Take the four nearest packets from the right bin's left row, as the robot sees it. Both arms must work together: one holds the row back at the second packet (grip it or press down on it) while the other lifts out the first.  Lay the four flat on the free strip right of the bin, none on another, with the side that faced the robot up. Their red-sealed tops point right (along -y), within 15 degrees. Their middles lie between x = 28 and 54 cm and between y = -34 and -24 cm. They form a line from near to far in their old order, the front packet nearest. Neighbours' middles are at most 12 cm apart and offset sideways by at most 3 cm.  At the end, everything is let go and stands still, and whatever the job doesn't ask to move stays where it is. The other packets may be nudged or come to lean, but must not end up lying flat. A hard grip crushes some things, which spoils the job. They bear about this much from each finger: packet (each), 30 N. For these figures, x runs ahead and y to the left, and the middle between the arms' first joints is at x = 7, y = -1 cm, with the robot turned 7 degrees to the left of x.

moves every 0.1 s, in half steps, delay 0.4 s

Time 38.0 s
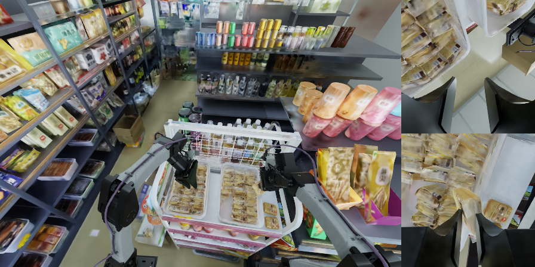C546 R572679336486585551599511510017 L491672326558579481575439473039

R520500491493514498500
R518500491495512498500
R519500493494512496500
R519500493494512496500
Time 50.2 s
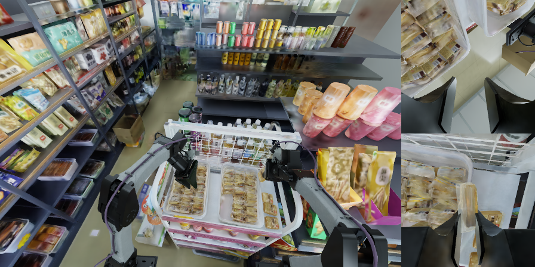C546 R580682352490576564599513500017 L491672326558579481575439473039

R524488508506510498500
R515490507504506499500
R506490506
R502492506
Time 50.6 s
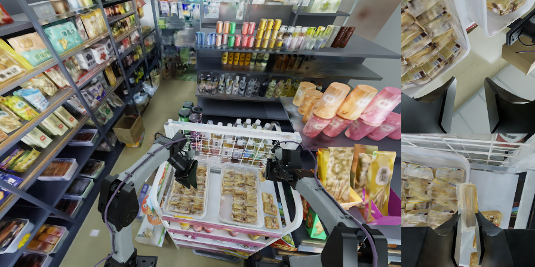C546 R582682352492576565599513497017 L491672326558579481575439473039

R499496503
hold
hold
R502484529518500498500
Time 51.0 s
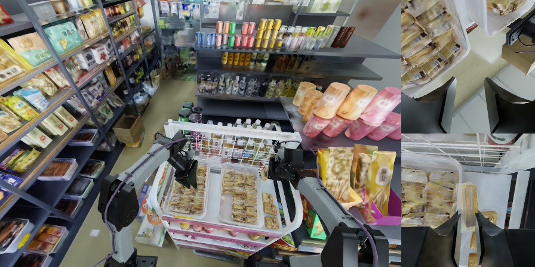C546 R584680353495575566599512494017 L491672326558579481575439473039

R505472556535500496500
R504492554537500496500
R502524537531500498500
R501568508515500499500
R498588494504500499500
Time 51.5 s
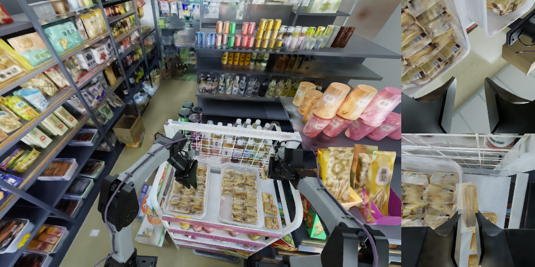C546 R584679355495573568599512494017 L491672326558579481575439473039

R497606480492500501500
R497620467482500502500
R497608467477498502500
R496590472479498501500
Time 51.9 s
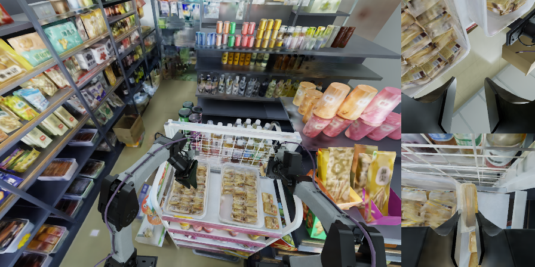C546 R585683359496564576599512495017 L491672326558579481575439473039

R498558484487498500507
R499538485492498501500
R507526489495498493514
R516522490500498487506
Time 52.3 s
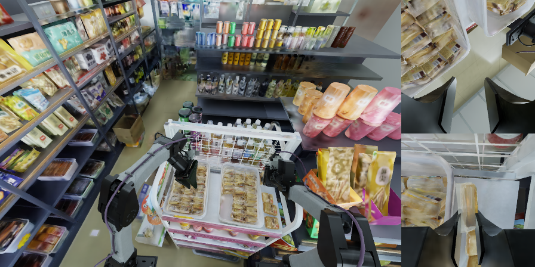C546 R584699355496571570599512494017 L491672326558579481575439473039

R526524489499498479511
R533530486497498473505
R533540480493498473509
R530548477489496474500
